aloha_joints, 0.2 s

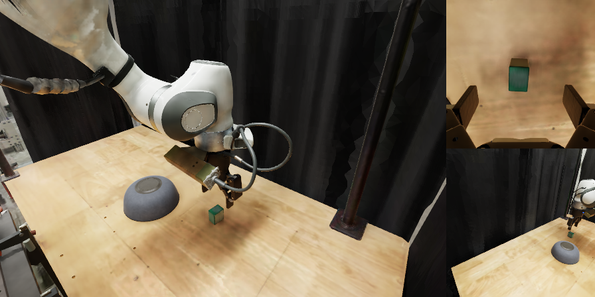R joints -36 37 22 -110 -22 143 -3, 602 -161 77, 1 0 -100, 2 -100 0, 88. Camera 296 -504 489, 61 63 -49, 71 -70 -2
[-0.634, 0.641, 0.379, -1.924, -0.383, 2.503, -0.046, 1.00]

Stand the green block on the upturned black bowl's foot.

[-0.635, 0.635, 0.379, -1.933, -0.382, 2.502, -0.045, 1.00]
